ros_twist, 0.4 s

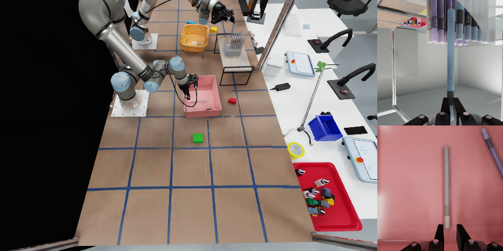R 420 -364 63, 21 1 -98, 3 -100 0, 17. L 728 47 371, 61 -79 -9, 79 61 1, 7. Camera 420 -1111 979, 0 49 -87, 100 -1 -1

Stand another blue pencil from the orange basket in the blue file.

right_twist: {linear: {x: 0.008, y: -0.001, z: -0.037}, angular: {x: 0.00, y: 0.00, z: 0.00}}
right_gripper: {position: 0.017}
left_twist: {linear: {x: 0.002, y: 0.000, z: -0.057}, angular: {x: 0.00, y: 0.00, z: 0.00}}
left_gripper: {position: 0.000}
